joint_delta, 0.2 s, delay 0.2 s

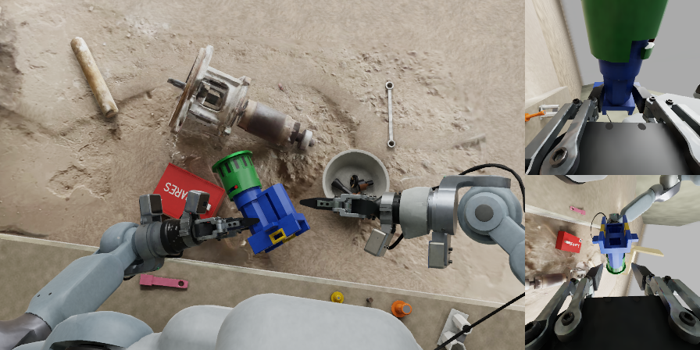R joints -40 21 -23 119 -60 42 7, 282 -16 508, 0 93 -38, -17 37 91, 55. L joints 78 -47 2 -84 -83 30 78, 245 71 464, 23 -89 40, -17 37 91, 44. Camera 100 44 1551, 21 3 -98, 14 -99 0

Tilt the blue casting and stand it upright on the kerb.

R497516493505496483482501 L502503499497499503503456
